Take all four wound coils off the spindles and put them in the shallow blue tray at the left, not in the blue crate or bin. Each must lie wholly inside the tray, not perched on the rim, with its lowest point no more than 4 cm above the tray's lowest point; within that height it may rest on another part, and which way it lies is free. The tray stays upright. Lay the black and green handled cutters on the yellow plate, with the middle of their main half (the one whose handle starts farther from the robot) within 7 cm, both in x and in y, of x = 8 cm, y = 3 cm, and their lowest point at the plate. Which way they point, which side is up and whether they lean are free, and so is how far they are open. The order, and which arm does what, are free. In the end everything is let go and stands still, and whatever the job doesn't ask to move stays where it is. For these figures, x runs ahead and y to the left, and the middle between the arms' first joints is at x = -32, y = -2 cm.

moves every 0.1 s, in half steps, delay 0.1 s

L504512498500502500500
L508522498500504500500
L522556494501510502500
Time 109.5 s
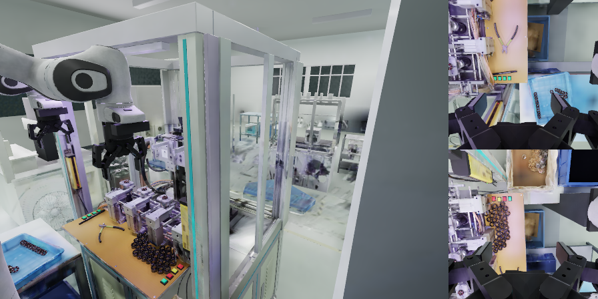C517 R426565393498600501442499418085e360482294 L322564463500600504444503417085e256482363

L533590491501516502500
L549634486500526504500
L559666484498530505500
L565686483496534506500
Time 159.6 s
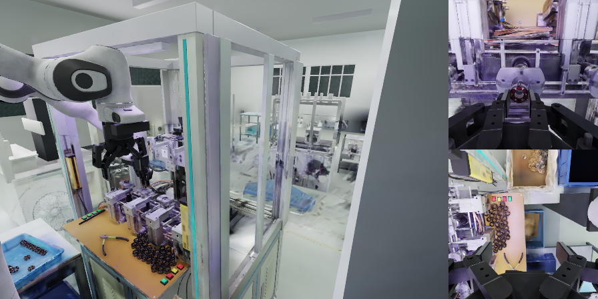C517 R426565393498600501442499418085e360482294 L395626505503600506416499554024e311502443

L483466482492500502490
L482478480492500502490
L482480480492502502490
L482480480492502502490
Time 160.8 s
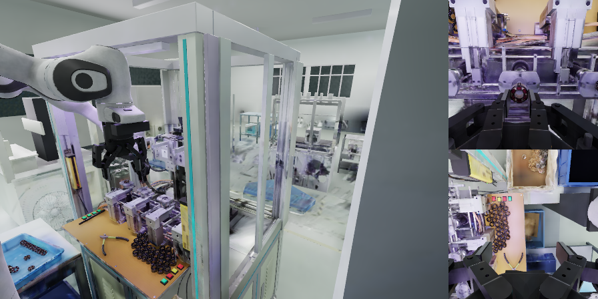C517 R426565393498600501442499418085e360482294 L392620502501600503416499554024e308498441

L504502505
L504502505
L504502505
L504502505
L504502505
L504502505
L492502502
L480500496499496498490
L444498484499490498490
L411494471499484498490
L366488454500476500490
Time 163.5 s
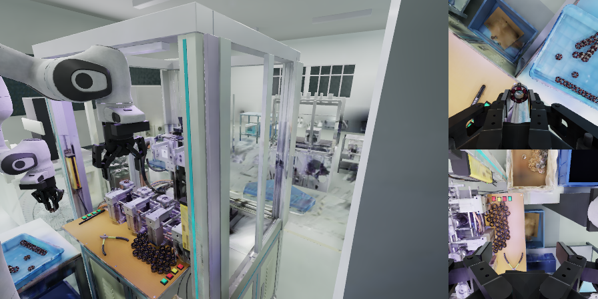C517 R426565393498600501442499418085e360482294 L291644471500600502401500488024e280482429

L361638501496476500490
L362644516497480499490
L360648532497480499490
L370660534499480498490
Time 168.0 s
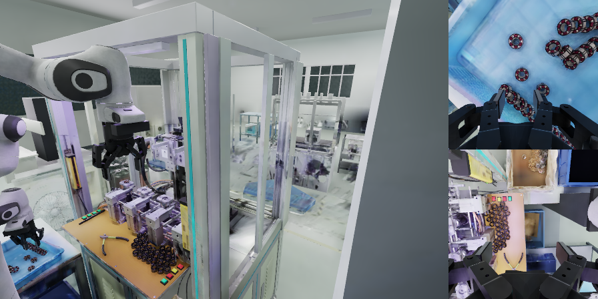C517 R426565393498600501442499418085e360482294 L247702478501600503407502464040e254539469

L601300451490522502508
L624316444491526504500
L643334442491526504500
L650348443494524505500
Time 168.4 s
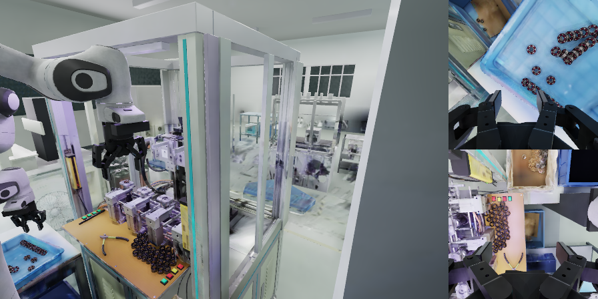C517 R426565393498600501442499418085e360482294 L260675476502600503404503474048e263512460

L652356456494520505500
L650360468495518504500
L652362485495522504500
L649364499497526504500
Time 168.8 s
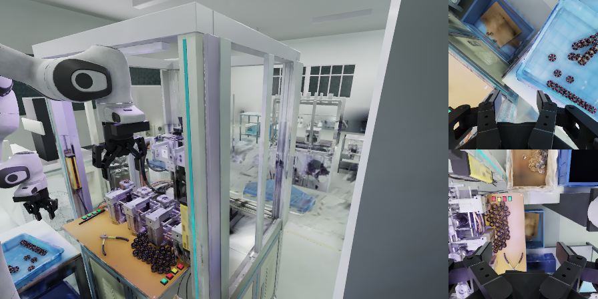C517 R426565393498600501442499418085e360482294 L284656473502600501401502486048e278492444

L646368516500530504500
L642374526500534504500
L637382542499538503500
L636392556498542501500
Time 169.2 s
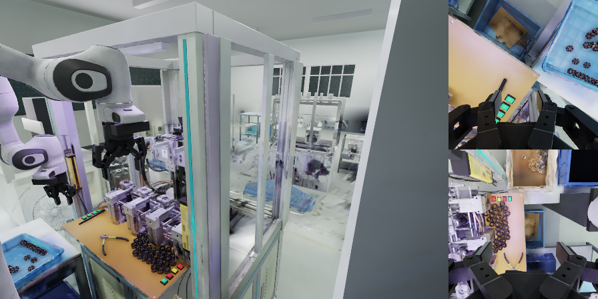C517 R426565393498600501442499418085e360482294 L308637477501600503400501501048e282480424

L638404575497544499500
L643418585496544500500
L648438599495544498500
L652456608492546497500
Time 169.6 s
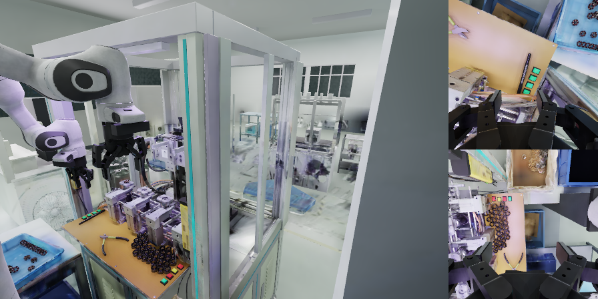C517 R426565393498600501442499418085e360482294 L326620490499600506402498521048e285477416

L650486622490548498500
L647510635490548498500
L634538632488544499500
L621558622488540499500
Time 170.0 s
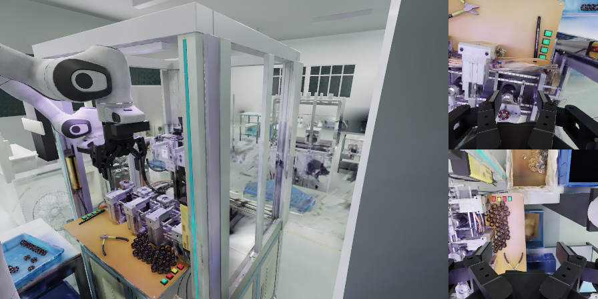C517 R426565393498600501442499418085e360482294 L345611509501600508409497541048e288482426

L595582590488530499500
L575598562489520501500
L554602530489514501500
L539596508492512502500
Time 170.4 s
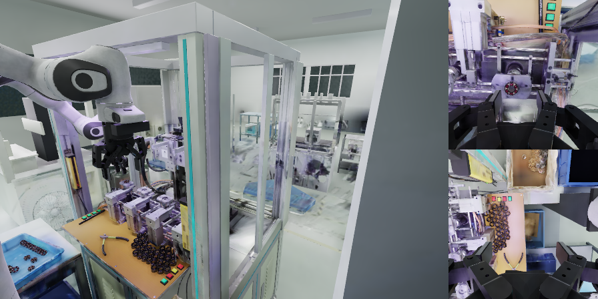C517 R426565393498600501442499418085e360482294 L355620524502600506414499550048e292493443

L531572496494510501500
L528550494496508500500
L528532494497506499500
L528524494499506498500
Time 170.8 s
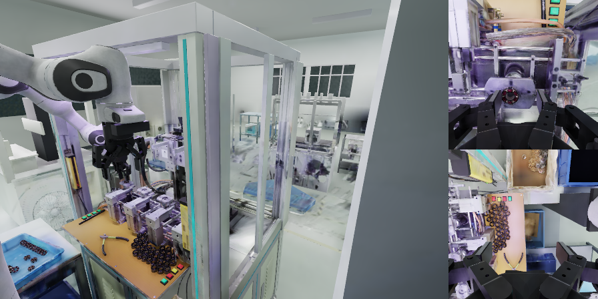C517 R426565393498600501442499418085e360482294 L356630525501600504414499552048e294499449

L527520492499506498500
L526518490497506499500
L525518488497506499500
L526518490497506499500
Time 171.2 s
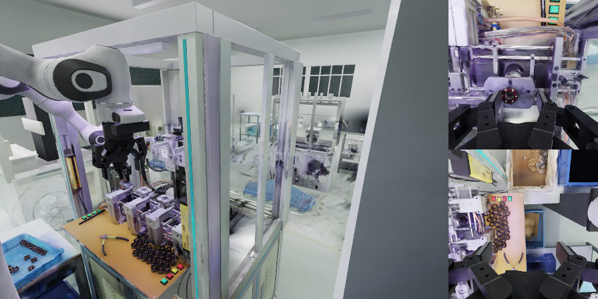C517 R426565393498600501442499418085e360482294 L356630526501600504415499552048e294500450

L526518490497506499500
L526518490497506499500
L524516491
L519512493
L508506498
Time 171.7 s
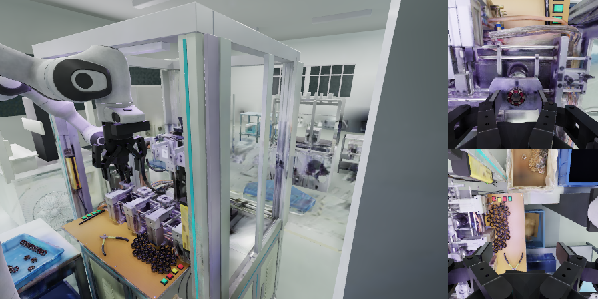C517 R426565393498600501442499418085e360482294 L359632524501600504416499554048e296501450

hold
hold
hold
hold
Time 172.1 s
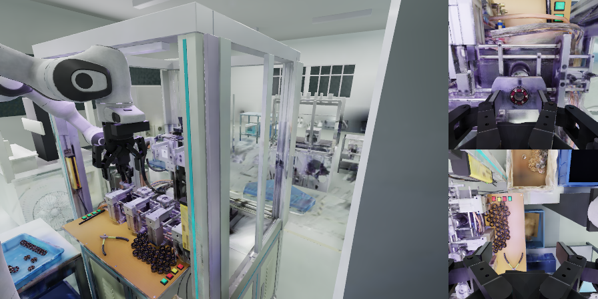C517 R426565393498600501442499418085e360482294 L360632524501600504416499555048e296501451

hold
L499502498499498498460
L499502498499498498460
L497502499499498498460
L497502493497500499469
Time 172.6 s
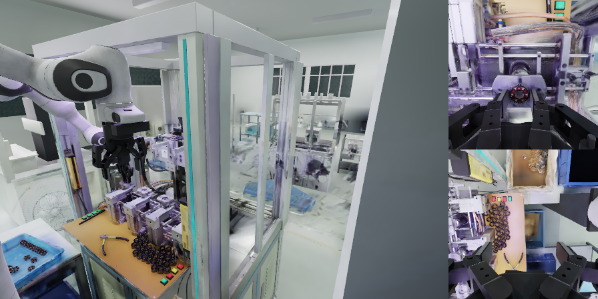C517 R426565393498600501442499418085e360482294 L360632525502600504416499554027e296501450

L496504491497500499476
L496504491497498499476
L496492491497498499476
L496480491
L496454491
L496430491
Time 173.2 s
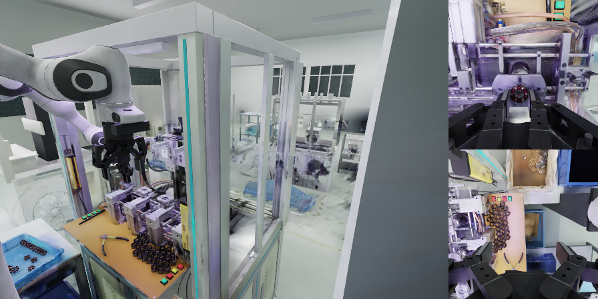C517 R426565393498600501442499418085e360482294 L360631525502600504416499554024e296501450

L496420491
L496414491
L496430486
L495452480
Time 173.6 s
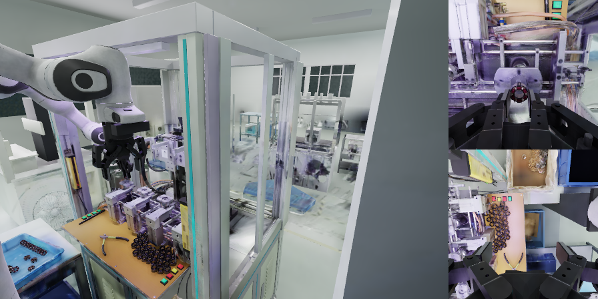C517 R426565393498600501442499418085e360482294 L361625526503600505416500554024e295498448

L494470478
L494480477
L494482477
L494482478
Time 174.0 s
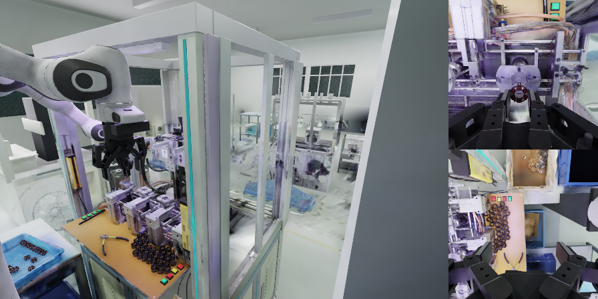C517 R426565393498600501442499418085e360482294 L361622526503600504416500554024e295497447

L493484485
L492488488
L494494492
L496500495
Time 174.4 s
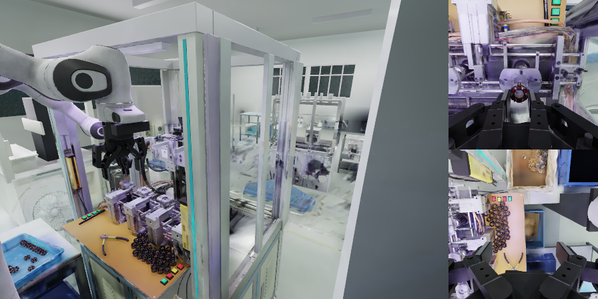C517 R426565393498600501442499418085e360482294 L360619524502600503416500554024e294496446

hold
L501504502
L504504503
L504502505
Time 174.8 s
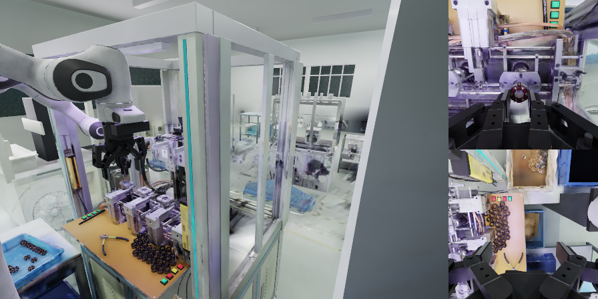C517 R426565393498600501442499418085e360482294 L359619523502600503416500554024e294495445

L504502505
L504502505
L504502505
L504502505
L504502505
L497502495502498499490
L488500484502496499490
L466498452500488500490
L441494421500480500490
L411486385501468502490
L389478355501462502490
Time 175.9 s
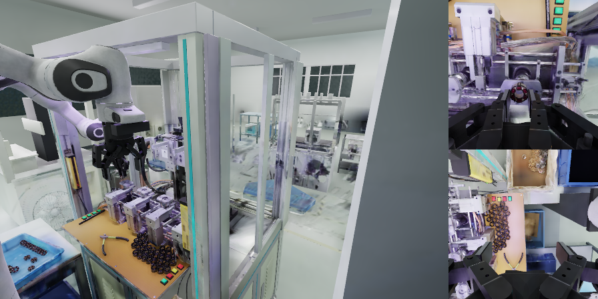C517 R426565393498600501442499418085e360482294 L357621518503600501414502551024e292492442

L368484341502458504490
L355492336503456505490
L345514347503454505490
L342532360504454505490
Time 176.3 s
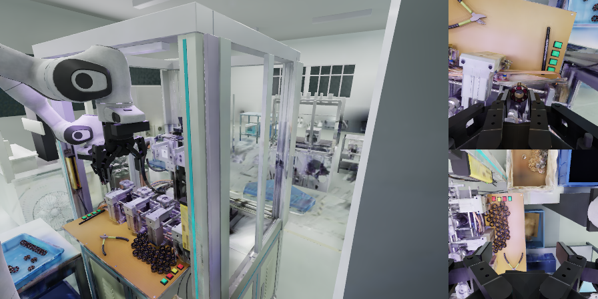C517 R426565393498600501442499418085e360482294 L340621498502600500406502534024e288483428

L342554379504454503490
L343570394504454503490
L344584411502454504490
L349592422501454502490
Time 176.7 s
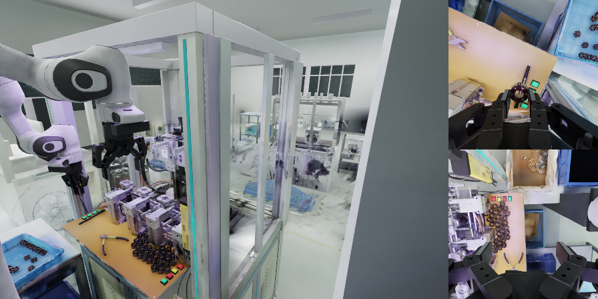C517 R426565393498600501442499418085e360482294 L317630481501600500401501513024e284478419

L354604438501456502490
L362618450498458501490
L370636463497462499490
L378648475496466500490
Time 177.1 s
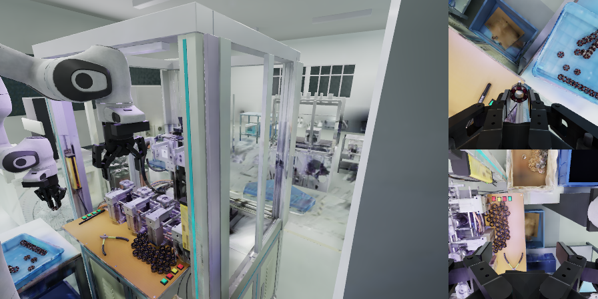C517 R426565393498600501442499418085e360482294 L293642472500600502400500491024e280482428

L387662493496468502490
L390670509496470502490
L400682527498472501490
L405694533497470499490
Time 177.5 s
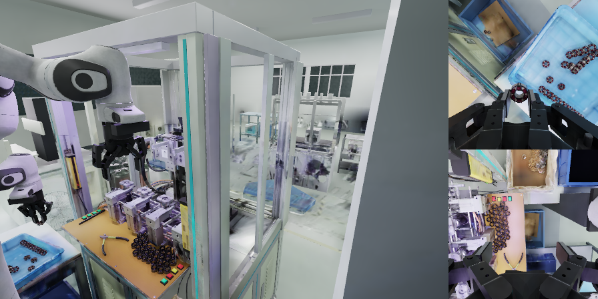C517 R426565393498600501442499418085e360482294 L275661469499600501403500474024e277497450

L426706530499476498490
L444714526499484498490
L474716521500492496490
L497716517500496496490
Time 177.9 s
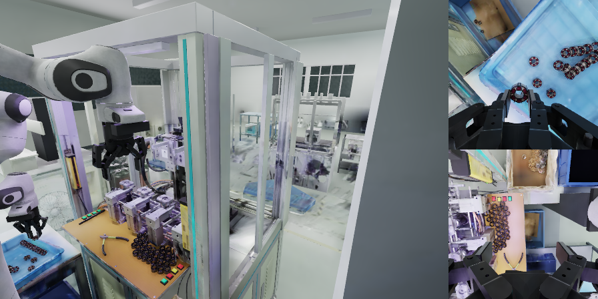C517 R426565393498600501442499418085e360482294 L261686472498600500407498464024e270523467

L509688515
L513660514503496496490
L509616515504496498490
L508582516504494498490
